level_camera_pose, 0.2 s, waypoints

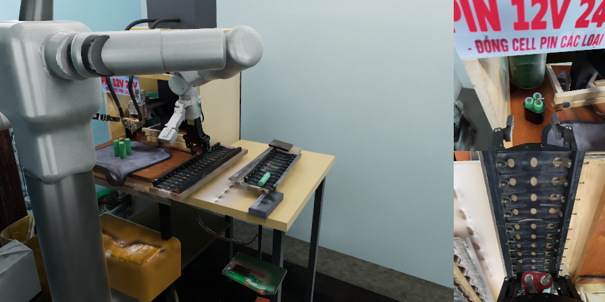R -92 440 1126, 11 97 22, -87 -1 49, 38. L -459 408 1413, 55 34 76, 81 0 -59, 56. Camera 515, 0 36 93, 100 0 0
R477610531511597522413499549038 L385602603555534576581500441056

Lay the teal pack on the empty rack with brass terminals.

R477617531511597522412500548000 L385602603555534577581500442056
